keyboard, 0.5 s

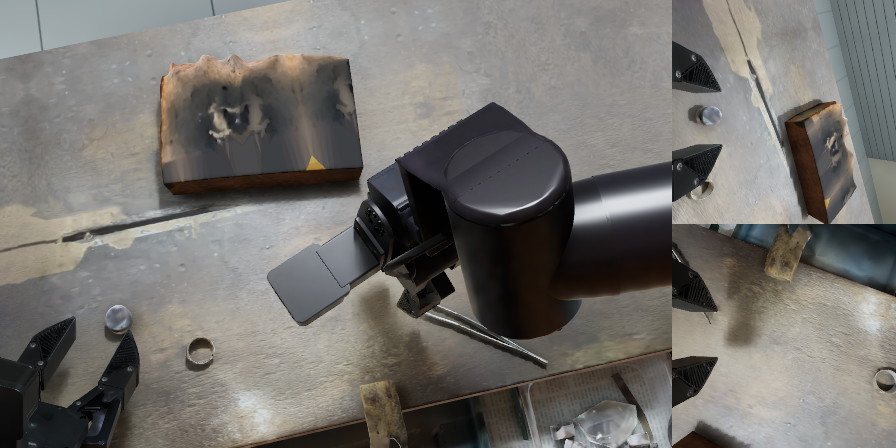R 57 903 208, -4 100 -3, -55 0 84, 41. L -220 902 148, 18 64 75, 97 0 -23, 49. Camera 971, 0 96 28, 100 0 0

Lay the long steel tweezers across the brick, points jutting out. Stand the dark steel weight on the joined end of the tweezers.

R> d20 f3 s9 e16 j1 x1
